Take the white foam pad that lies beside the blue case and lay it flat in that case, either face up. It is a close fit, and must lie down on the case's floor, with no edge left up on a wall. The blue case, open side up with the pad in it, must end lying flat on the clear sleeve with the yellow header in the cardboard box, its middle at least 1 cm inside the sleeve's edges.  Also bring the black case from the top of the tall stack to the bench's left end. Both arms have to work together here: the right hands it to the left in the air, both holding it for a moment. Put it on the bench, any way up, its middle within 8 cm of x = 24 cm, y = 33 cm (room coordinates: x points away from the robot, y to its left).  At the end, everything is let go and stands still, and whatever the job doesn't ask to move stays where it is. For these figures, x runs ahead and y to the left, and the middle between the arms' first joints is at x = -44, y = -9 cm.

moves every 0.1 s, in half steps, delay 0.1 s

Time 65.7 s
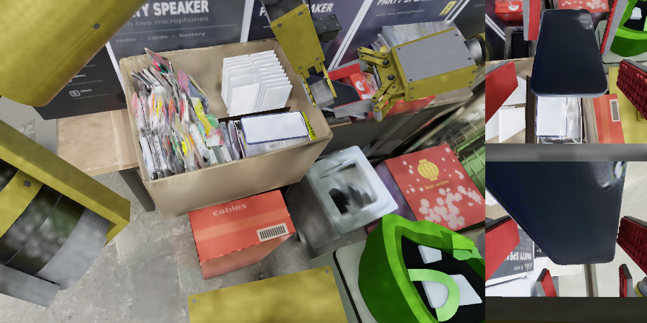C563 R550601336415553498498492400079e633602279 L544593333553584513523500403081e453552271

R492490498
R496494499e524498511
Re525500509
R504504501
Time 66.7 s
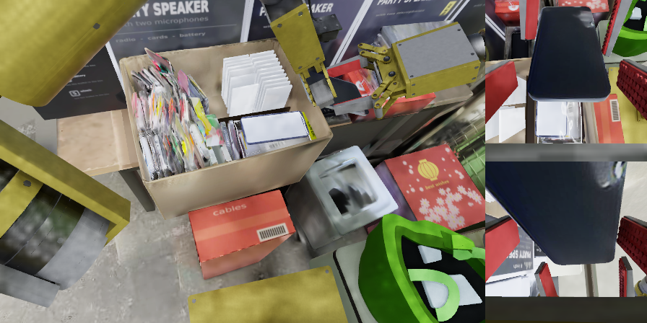C563 R548598335415553498498493400079e639601282 L544593333553584513523500403081e453552271

hold
R500498502
R498496502
R498494500e524494513
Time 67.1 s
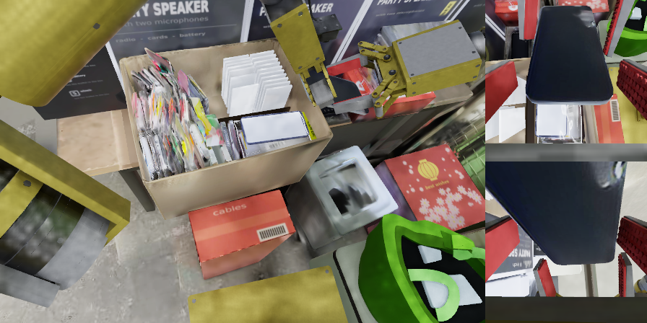C563 R549598335415553498498493400079e643601284 L544593333553584513523500403081e453552271

R500494500e530494514
R504500501
R500498500
R498496500
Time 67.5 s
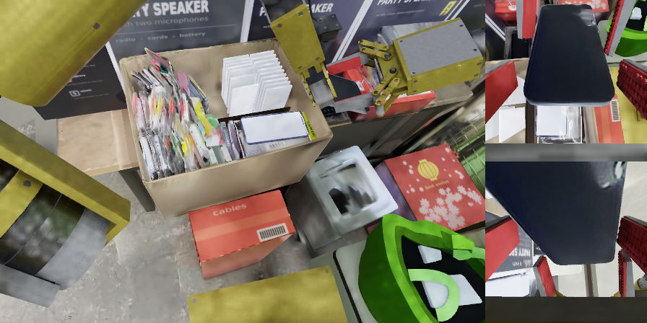C563 R548597335415553498498493400079e646600286 L544593333553584513523500403081e453552271

R498494500
R498496500e516494509
Re517494508 L500500500500500500494
L500500500500500500494
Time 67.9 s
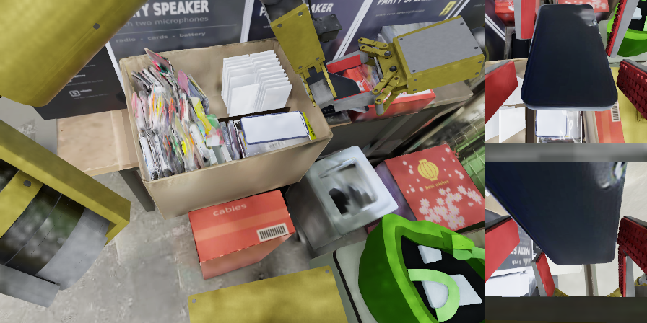C563 R548596335415553498498493400079e647599286 L544593333553584513523500403081e453552271

L500500500500500500494
L500500500500500500488
L500500500500500500488
L498500500500500500488
